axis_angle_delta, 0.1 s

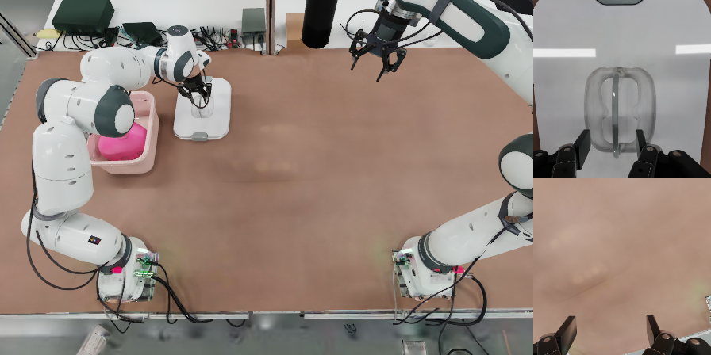R 440 -261 454, -24 21 -95, -46 -88 -8, 73. L 646 313 71, -1 0 -100, 2 -100 0, 49. Camera -201 23 1144, 41 0 -91, 0 -100 0

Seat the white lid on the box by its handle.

right position: 0.0 0.0 0.0; rotation: 0.46 -0.86 -0.23 0.1; gripper: 7.3
left position: 1.4 -0.2 -1.6; rotation: -0.49 -0.85 -0.20 1.0; gripper: 4.9
